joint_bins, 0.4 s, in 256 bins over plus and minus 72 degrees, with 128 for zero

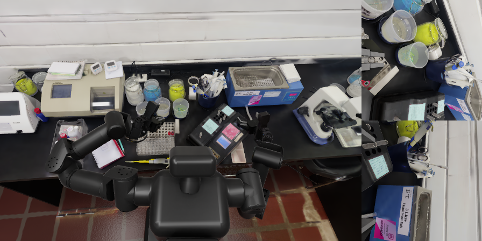R joints 0 -12 -27 -146 -4 69 40, 457 -325 189, 92 26 -27, 28 -96 1, 107. L joints -50 71 -37 -139 110 51 36, 408 133 194, 62 -47 -63, -61 -79 -1, 11. Camera -180 44 1131, 53 -1 -85, 1 -100 2

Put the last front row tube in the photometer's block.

128 128 128 128 128 128 128 255 112 86 116 150 125 146 138 0
